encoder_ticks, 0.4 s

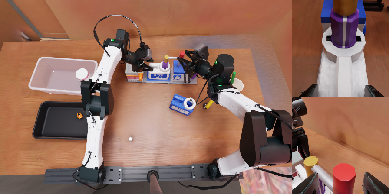R joints 2 102 54 36 -39 -9, 480 -134 204, 74 65 -17, 66 -75 2, 45. L joints -11 152 139 -65 58 76, 501 7 106, -6 -86 -51, -100 7 0, 45. Camera 68 36 801, 35 0 -94, -3 -100 -1
2073,3207,2661,2459,1599,1951,45,1925,3779,3631,1308,2712,2912,45

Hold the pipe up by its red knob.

2087,3235,2684,2466,1619,1971,46,1915,3768,3626,1319,2708,2891,46
